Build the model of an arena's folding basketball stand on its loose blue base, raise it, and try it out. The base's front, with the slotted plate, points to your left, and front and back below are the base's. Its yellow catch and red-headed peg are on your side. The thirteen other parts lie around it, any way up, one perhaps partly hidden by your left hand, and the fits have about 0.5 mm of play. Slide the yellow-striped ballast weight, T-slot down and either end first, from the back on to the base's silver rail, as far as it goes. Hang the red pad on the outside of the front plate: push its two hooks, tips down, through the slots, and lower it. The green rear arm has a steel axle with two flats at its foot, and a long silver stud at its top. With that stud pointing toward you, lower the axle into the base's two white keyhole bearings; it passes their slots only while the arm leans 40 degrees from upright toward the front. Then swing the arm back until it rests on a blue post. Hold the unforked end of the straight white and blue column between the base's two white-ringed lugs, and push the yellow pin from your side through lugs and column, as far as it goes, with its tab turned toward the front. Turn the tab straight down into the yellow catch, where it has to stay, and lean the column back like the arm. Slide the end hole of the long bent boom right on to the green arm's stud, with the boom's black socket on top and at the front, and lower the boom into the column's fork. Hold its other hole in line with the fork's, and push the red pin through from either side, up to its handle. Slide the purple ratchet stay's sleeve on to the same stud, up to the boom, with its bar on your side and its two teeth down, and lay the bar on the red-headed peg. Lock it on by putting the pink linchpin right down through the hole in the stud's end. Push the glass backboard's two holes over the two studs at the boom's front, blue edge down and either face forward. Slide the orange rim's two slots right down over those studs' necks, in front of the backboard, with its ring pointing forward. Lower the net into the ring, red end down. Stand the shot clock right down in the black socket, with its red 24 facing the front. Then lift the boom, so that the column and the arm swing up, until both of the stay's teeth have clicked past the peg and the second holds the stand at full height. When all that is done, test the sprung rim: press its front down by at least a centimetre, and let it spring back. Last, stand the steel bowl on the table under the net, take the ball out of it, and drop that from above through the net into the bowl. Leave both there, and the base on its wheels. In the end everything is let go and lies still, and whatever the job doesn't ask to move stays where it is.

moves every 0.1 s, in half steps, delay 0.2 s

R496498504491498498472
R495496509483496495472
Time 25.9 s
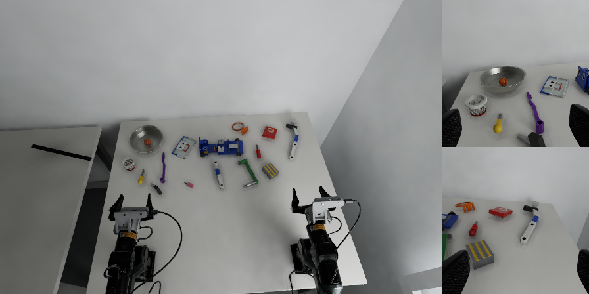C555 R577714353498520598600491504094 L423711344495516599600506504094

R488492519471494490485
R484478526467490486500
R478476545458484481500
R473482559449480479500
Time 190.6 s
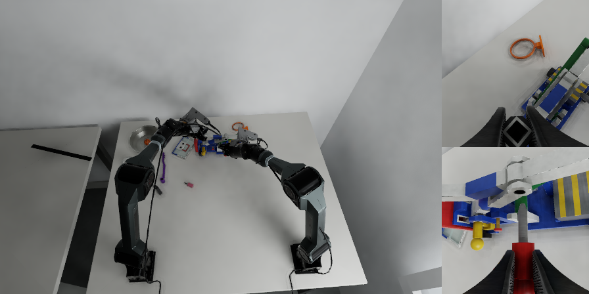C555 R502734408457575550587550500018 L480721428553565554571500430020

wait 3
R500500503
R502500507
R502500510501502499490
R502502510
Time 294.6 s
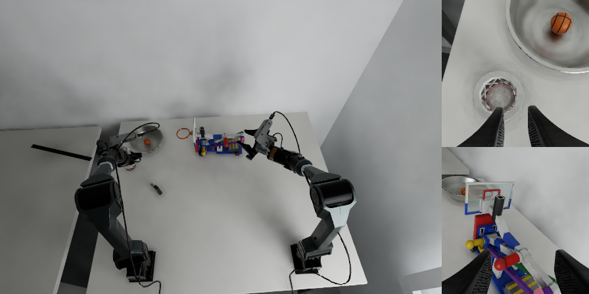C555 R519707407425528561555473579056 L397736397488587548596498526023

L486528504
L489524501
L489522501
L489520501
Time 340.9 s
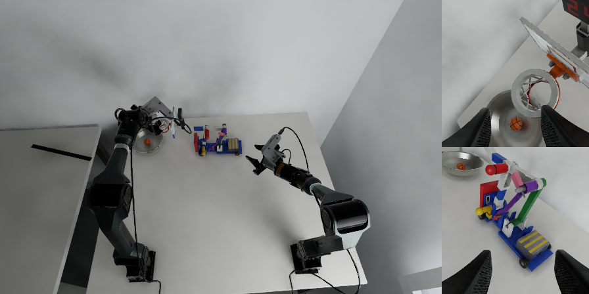C555 R529714393436539566563478574056 L430695420506575566572542445045

L508524542509494484500
L510510533511496485500
L510502525509496487500
L510496522509496487500
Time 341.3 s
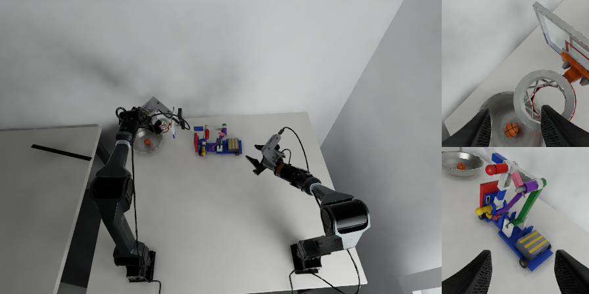C555 R529714393436539566563478574056 L429702425508576565576538447045

L509494519508496488500
L509496519508496488500
L509496519508496488500
L508494515508496488500
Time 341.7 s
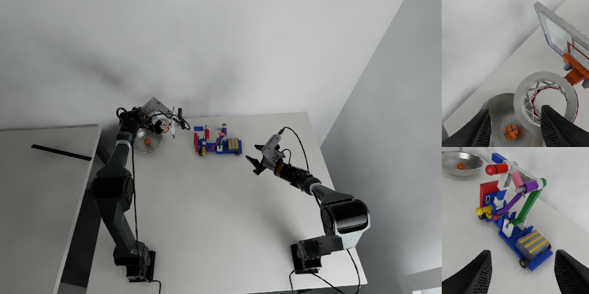C555 R529714393436539566563478574056 L429702426508575566576538447045

L506494511505498491500
L503496506
hold
hold
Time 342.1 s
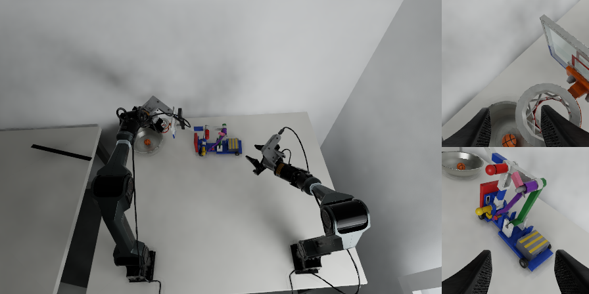C555 R529714393436539566563478574056 L430702427511573568579535450045

hold
hold
L497500500500500500460
L497502500500500500460
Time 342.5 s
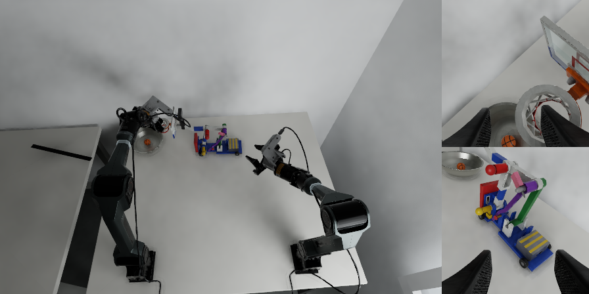C555 R529714393436539566563478574056 L430702428511573568579535450045

L499506501500500500469
L500510500500500500489
L500516500
L501520499
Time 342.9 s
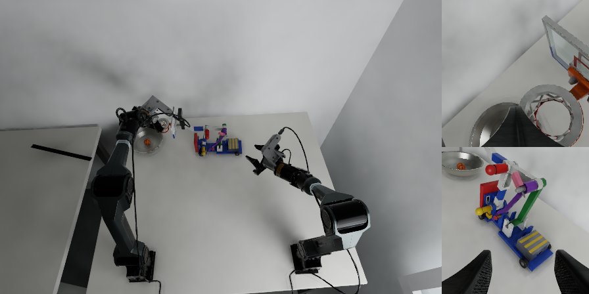C555 R529714393436539566563478574056 L430702428511572568579535450000

L501524499
L500526500
L500528500
L500526500
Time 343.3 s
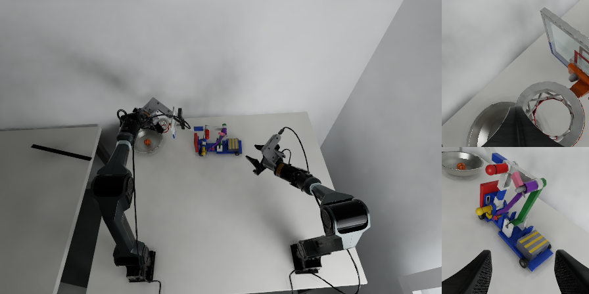C555 R529714393436539566563478574056 L430705428511572568579535450000

L500522500
L500524497
L500528497
L500530497
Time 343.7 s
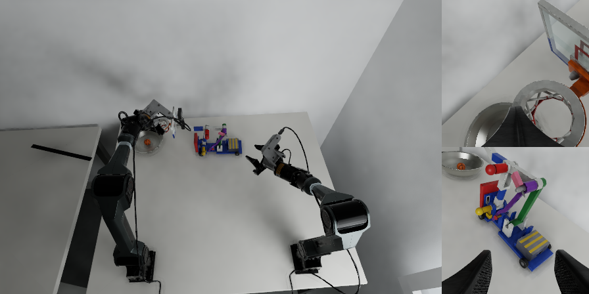C555 R529714393436539566563478574056 L430707428511571569579536451000

L501526496
L501522496
L501518496
L501516496
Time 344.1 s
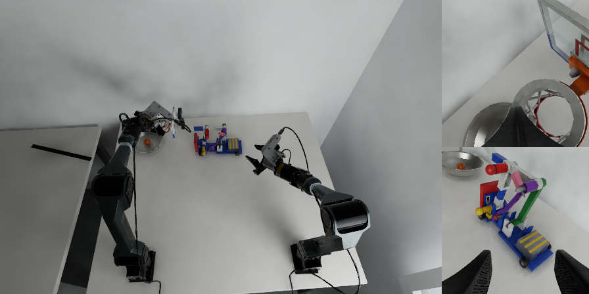C555 R529714393436539566563478574056 L430709428511571570579536451000

L501516496
L501518496
L501516496
L501512496
L500506497
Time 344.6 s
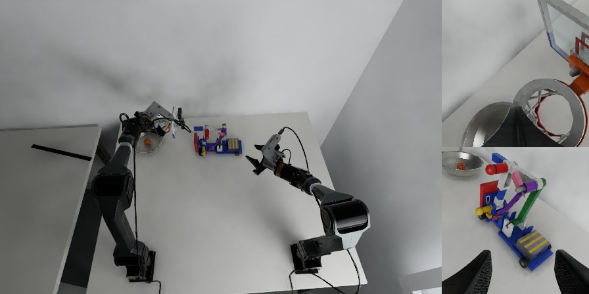C555 R529714393436539566563478574056 L430710428511571569579536450000

L500504497
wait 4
L501492499
L501484499
L501476499
L500468500
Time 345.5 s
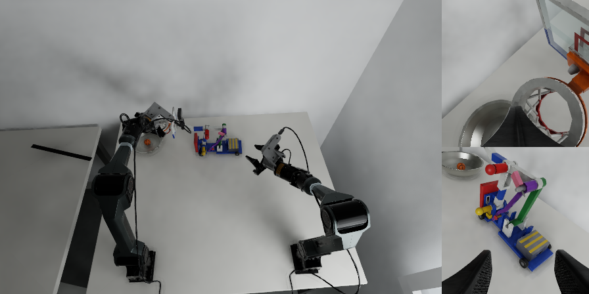C555 R529714393436539566563478574056 L430711428511572568579535450000

L500464500
L500460500
L500460500
L499458501
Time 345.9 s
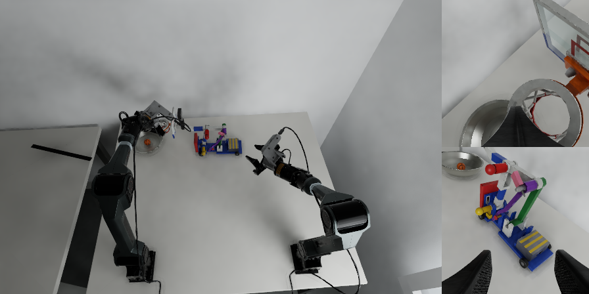C555 R529714393436539566563478574056 L430708428512573567579534449000

L497458500
L497456500
L497460503507498501500
L499462504507498501500
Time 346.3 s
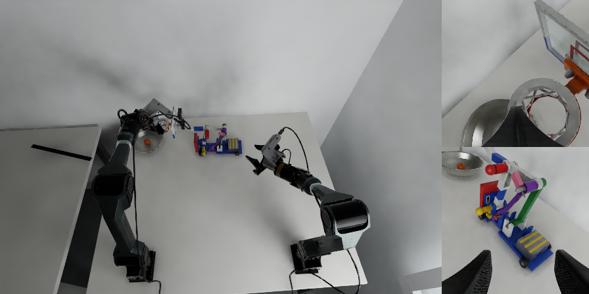C555 R529714393436539566563478574056 L430706427512575566579533448000

L499466504507498501500
L499466504507498501500
L499468504508498500500
L499470504508500500500
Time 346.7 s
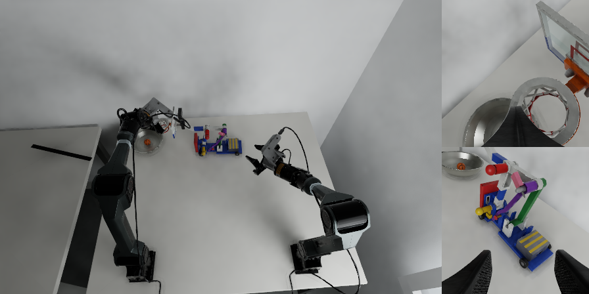C555 R529714393436539566563478574056 L430705427511575565579534448000

L499472504507500501500
L499476504507500501500
L499480501
L500490500
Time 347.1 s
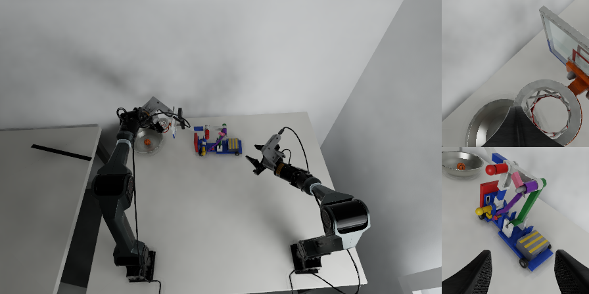C555 R529714393436539566563478574056 L430703428511574567579534449000

hold
hold
hold
hold
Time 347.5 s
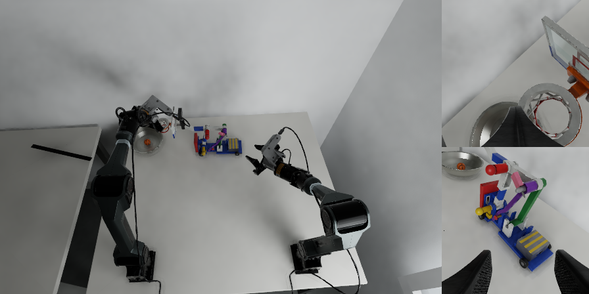C555 R529714393436539566563478574056 L430701428511573568579535450000

hold
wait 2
L498488485499500499524
L497474470497500500524
L497496438492500503517
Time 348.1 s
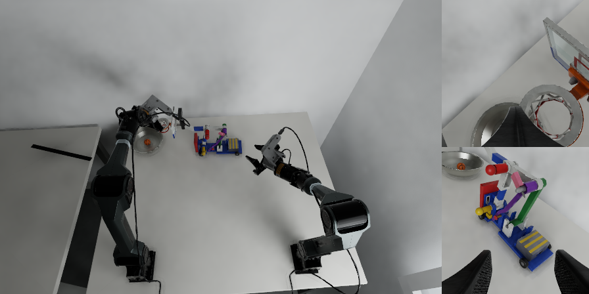C555 R529714393436539566563478574056 L430701428511572568579536450007

L496526412486500506500
L488576394474502514500
L483610393464506522500
L472632402453508531500
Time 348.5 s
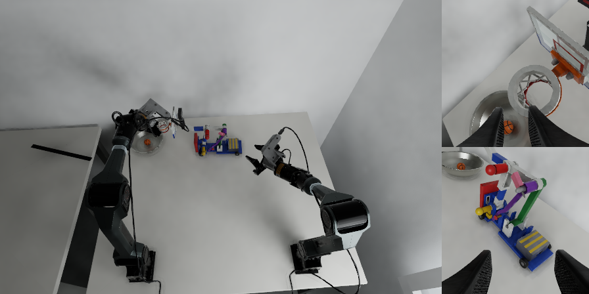C555 R529714393436539566563478574056 L429700418509575566578536449024

L461644409447510538500
L450642412441512544500
L442642412436514547500
L432636414432512552500
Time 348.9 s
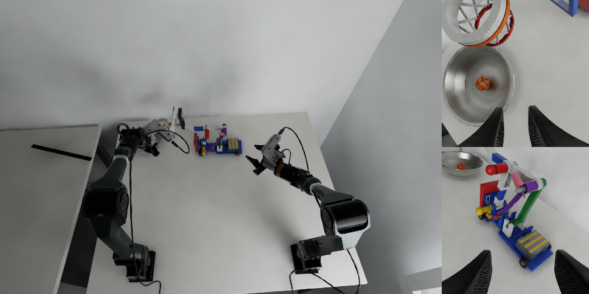C555 R529714393436539566563478574056 L424716402498587550569537438024

L423626412431512553500
L419608416432514557500
L414592419434516559500
L422568449442522564500
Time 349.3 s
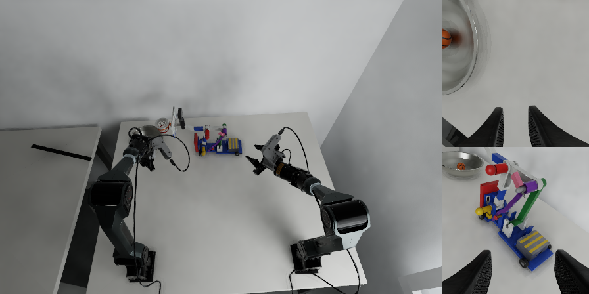C555 R529714393436539566563478574056 L414735391476594523552532421024

L426550474451528566500
L462522527475534555500
L491496567494536543500
L513480579506530529500
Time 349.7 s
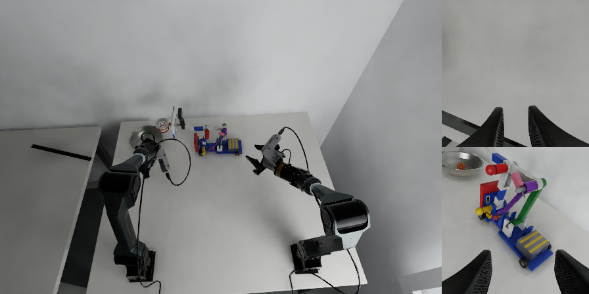C555 R529714393436539566563478574056 L407742390456589513532529410024

L519478574508526521500
L513486555504520520500
L505492542501516520500
L489506525497510519500
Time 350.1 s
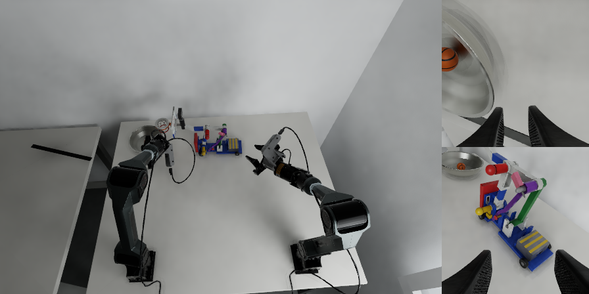C555 R529714393436539566563478574056 L413739407453582532511541410024

L474518514494506519500
L467520500491502516500
L468516490490498518500
L470508486488496516500
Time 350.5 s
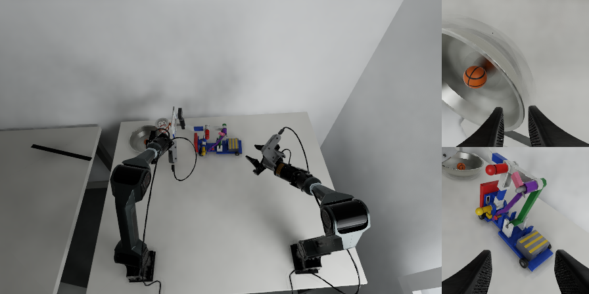C555 R529714393436539566563478574056 L415740413454580538504544411024

L468506485488494516500
L469504483489494515500
L469506480488494516500
L471504479489494515500
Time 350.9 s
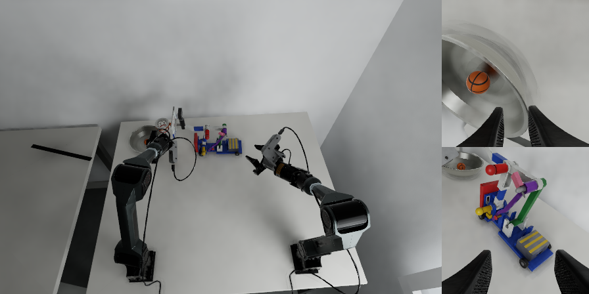C555 R529714393436539566563478574056 L415741414455580539503545411024

L477502484492496512500
L485500489495496506500
L491502492
L497502494
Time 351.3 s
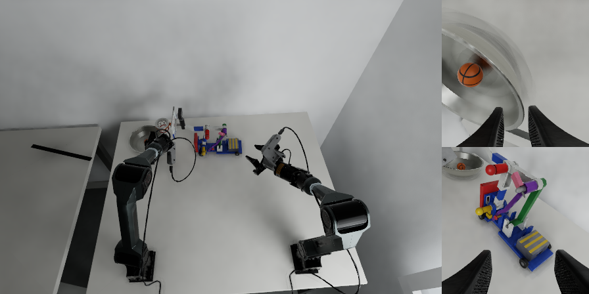C555 R529714393436539566563478574056 L412741412450579536502542409024

hold
hold
hold
L494508503
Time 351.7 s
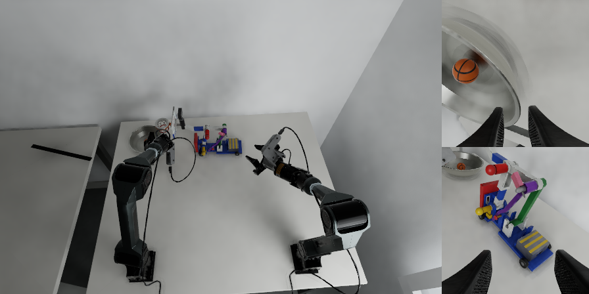C555 R529714393436539566563478574056 L411741411449579534502541409024

L489518506
L485524508
L485526514
L492518512
L494514513
L494512513
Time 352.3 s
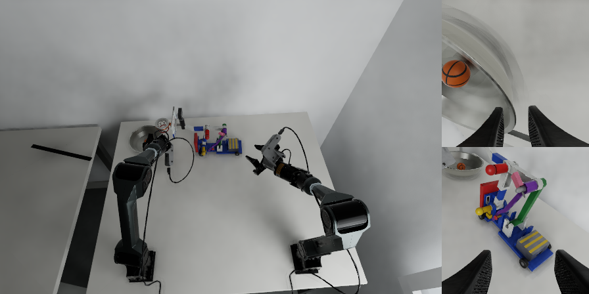C555 R529714393436539566563478574056 L409745412448579532502539408024

L494512513
L492510515
L492510515
L492510515
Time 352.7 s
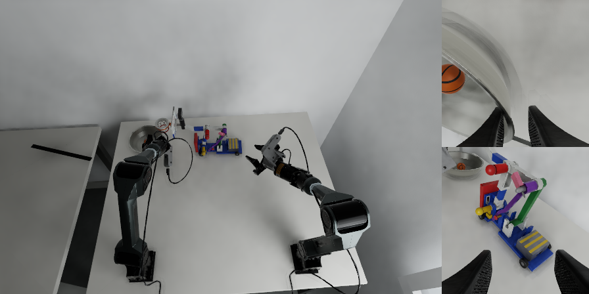C555 R529714393436539566563478574056 L407748413448579532502539408024

L496506513
L499502510
L502498510
L503496508
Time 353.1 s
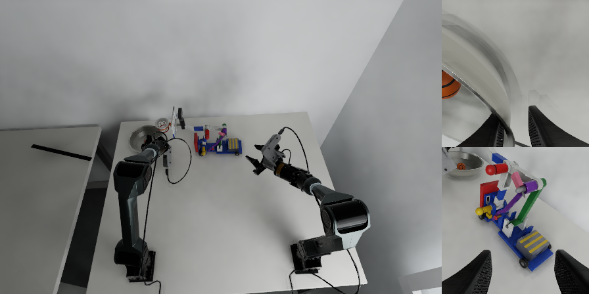C555 R529714393436539566563478574056 L406750413448579532502539408024

L502496507
L502496507
L502496507
L502496504
L500496503
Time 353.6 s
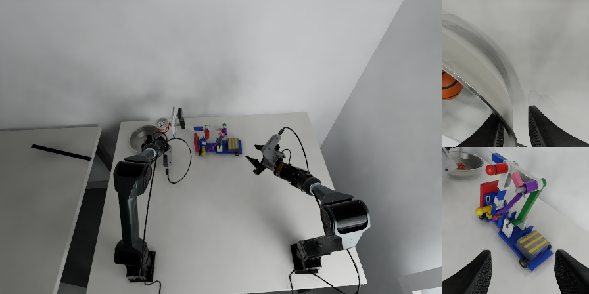C555 R529714393436539566563478574056 L406750414449579533502540408024

hold
hold
L500498500501500501477
L500498500501500501477
L500498500501500501489
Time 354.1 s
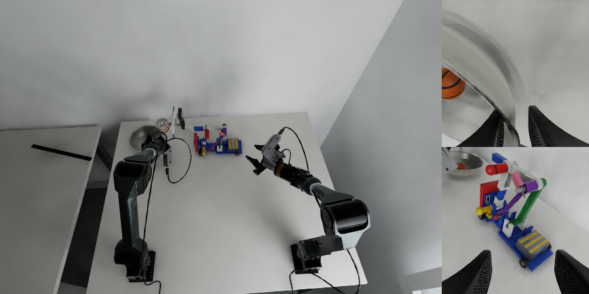C555 R529714393436539566563478574056 L406750414449579534502540409018

L501500499500500500495
L501500499500500500495
L501500499500500500495
hold
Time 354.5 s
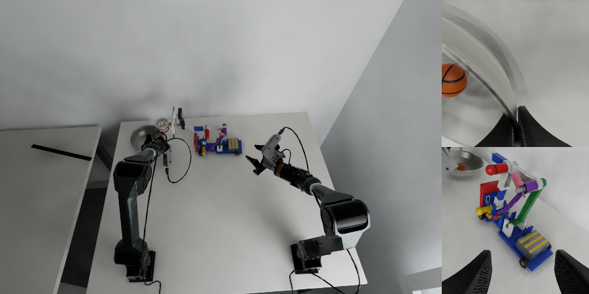C555 R529714393436539566563478574056 L406749415449579534502541409006

hold
hold
hold
hold
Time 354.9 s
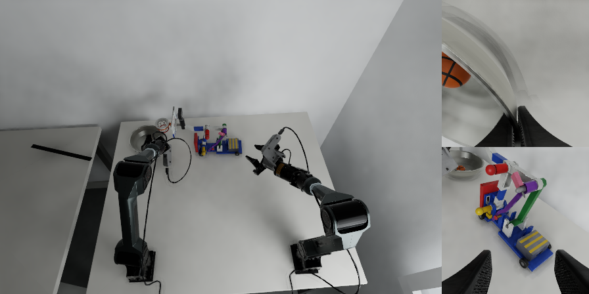C555 R529714393436539566563478574056 L406749415449579534503541409006

hold
hold
hold
hold
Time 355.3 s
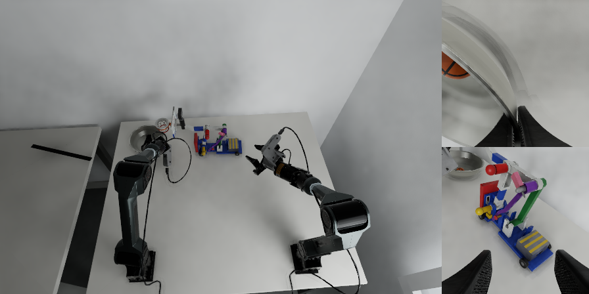C555 R529714393436539566563478574056 L406749415448579534503541409006

hold
hold
hold
hold
